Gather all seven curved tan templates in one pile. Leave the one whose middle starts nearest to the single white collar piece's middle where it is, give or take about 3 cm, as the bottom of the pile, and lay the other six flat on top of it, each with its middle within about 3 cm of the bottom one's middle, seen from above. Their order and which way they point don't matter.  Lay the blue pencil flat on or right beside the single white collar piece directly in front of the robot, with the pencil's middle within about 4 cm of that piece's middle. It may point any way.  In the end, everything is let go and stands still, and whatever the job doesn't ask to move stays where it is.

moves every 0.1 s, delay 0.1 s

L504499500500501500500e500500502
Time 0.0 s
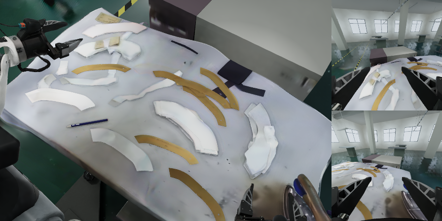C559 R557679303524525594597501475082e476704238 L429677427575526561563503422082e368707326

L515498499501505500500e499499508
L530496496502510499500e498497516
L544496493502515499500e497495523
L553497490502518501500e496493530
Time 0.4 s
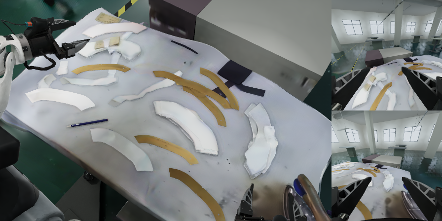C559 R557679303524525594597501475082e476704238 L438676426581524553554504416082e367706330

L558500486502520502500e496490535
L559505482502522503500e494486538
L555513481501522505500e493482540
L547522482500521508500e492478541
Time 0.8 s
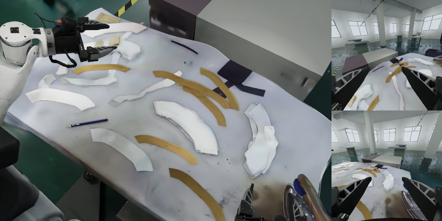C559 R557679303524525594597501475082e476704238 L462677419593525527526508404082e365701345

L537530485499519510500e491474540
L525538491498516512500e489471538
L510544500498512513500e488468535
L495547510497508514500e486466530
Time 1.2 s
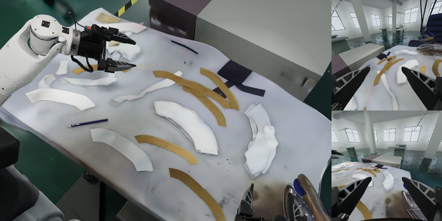C559 R557679303524525594597501475082e476704238 L476689413592539502499508400082e361690361

L481548520497505514500e486465527
L468545529497501514500e485466522
L458541535497497514500e485467517
L452534537498495512500e485470512
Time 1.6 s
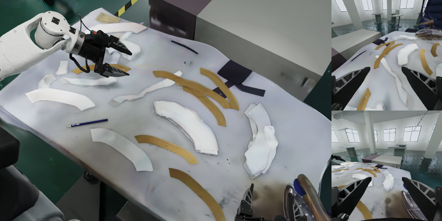C559 R557679303524525594597501475082e476704238 L467708421582556495492502400082e355676371

L449528538499494510500e485473509
L451521535499493509500e487476506
L457514529499493507500e489481504
L466509522500495504500e492487502
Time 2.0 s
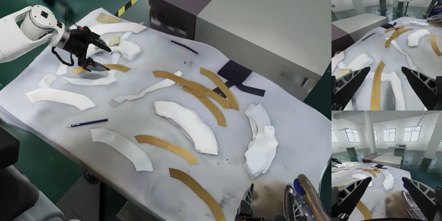C559 R557679303524525594597501475082e476704238 L447719436574567500500500400082e349665375

L479505513500497502500e495493501
L492502505e499497500
hold
hold
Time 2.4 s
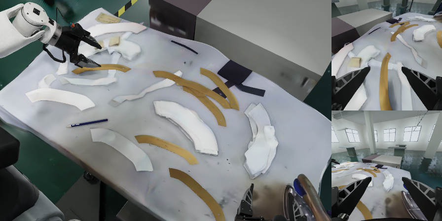C559 R557679303524525594597501475082e476704238 L440721440572569503504500400082e347662375

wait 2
L500501500
L499503500
L499508502500500500484
L498512503500499501484
L496514503500499501478
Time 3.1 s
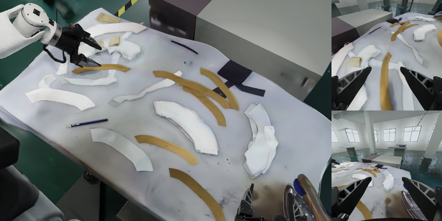C559 R557679303524525594597501475082e476704238 L440722441572569503504500400072e348663375

L496514505500499500485
L497515504500499500485
L497514502500500501492
L498511502500500501495
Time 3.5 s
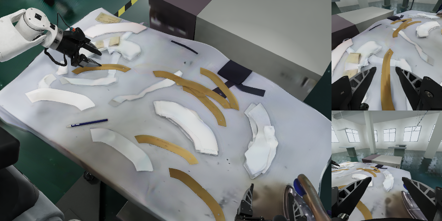C559 R557679303524525594597501475082e476704238 L439728442572569504505500400049e350664375

L499507501
L499503500
hold
hold
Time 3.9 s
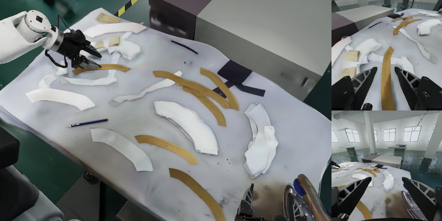C559 R557679303524525594597501475082e476704238 L439730443572570503505499400046e350665375

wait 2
L500502500
L500503500
L500506500
L500509500
L500507500
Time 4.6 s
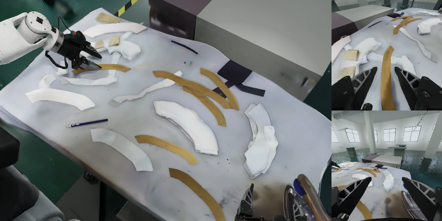C559 R557679303524525594597501475082e476704238 L439731442572570503505500400046e351666375

L500504500
hold
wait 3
L500503500
L500504500
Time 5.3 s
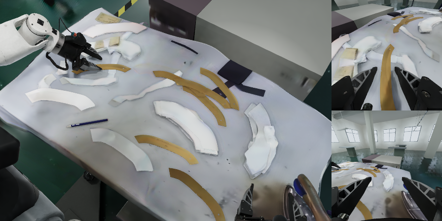C559 R557679303524525594597501475082e476704238 L439733442572570504505500400046e351666375

L500503500
hold
hold
hold
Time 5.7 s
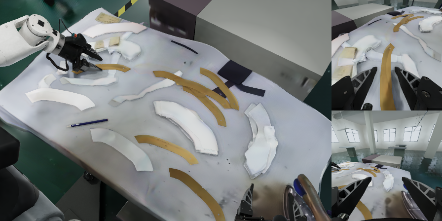C559 R557679303524525594597501475082e476704238 L439734442572570503505500400046e352667375

L500502500
L500503500
L500503500
hold
hold
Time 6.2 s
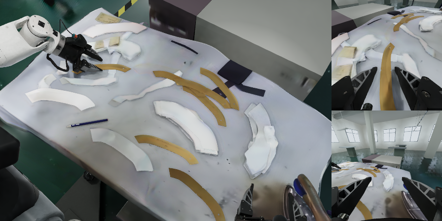C559 R557679303524525594597501475082e476704238 L439735442572570504505500400046e352667375

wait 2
L500502500
L500503500
L499503499
hold
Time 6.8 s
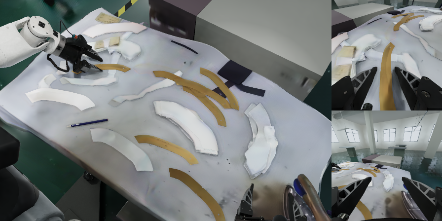C559 R557679303524525594597501475082e476704238 L439735442572570504505500400046e352667375

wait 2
L500501500
L500503500
L500503500
hold
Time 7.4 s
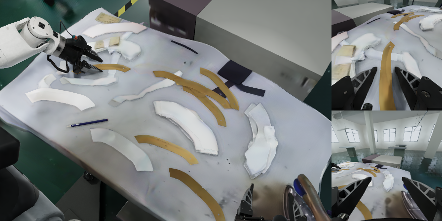C559 R557679303524525594597501475082e476704238 L439736442572570504505500400046e352667375

hold
hold
L500502500
L500504500
L500504500
